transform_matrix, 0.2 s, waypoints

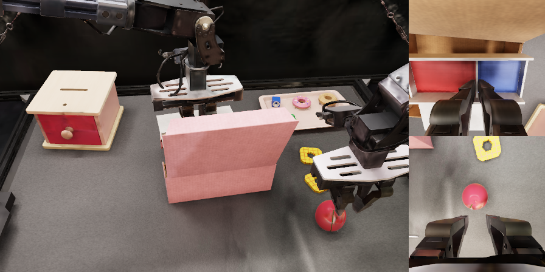R -25 -197 82, 0 -1 -100, 8 -100 1, 25. L 130 33 110, -1 2 -100, -16 99 2, 3. Camera -314 55 530, 73 -6 -69, -8 -100 0
right matrix: 0.997 0.079 0.000 -0.025 0.079 -0.997 -0.006 -0.197 0.000 0.006 -1.000 0.082; gripper: 0.025
left matrix: -0.987 -0.163 -0.006 0.130 -0.163 0.986 0.020 0.033 0.002 0.021 -1.000 0.110; gripper: 0.003

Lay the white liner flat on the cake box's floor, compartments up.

right matrix: 0.997 0.081 0.000 -0.025 0.081 -0.997 -0.007 -0.197 0.000 0.007 -1.000 0.082; gripper: 0.026
left matrix: -0.994 -0.112 0.001 0.125 -0.112 0.994 -0.006 0.019 -0.001 -0.006 -1.000 0.113; gripper: 0.000
